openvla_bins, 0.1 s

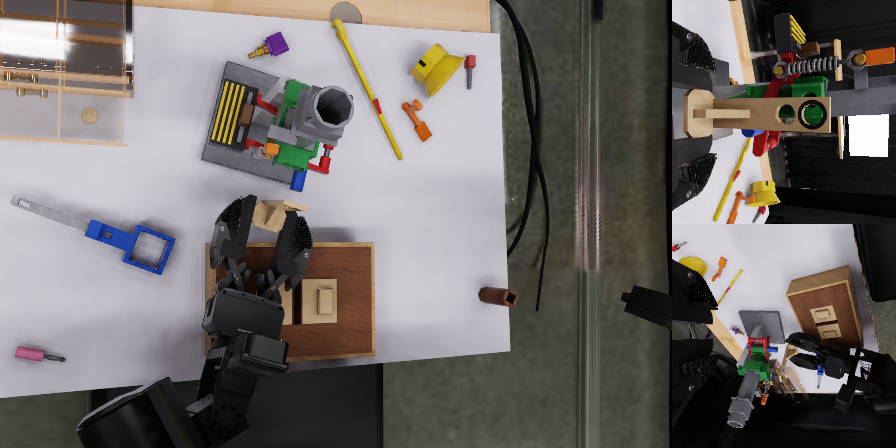R 285 74 588, -80 -30 51, -49 -16 -86, 13. L -80 -17 759, 20 -93 32, 90 30 31, 40. Camera 876, 30 -4 -95

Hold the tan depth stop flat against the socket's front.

128 128 128 128 128 128 42 128 126 129 126 128 126 0
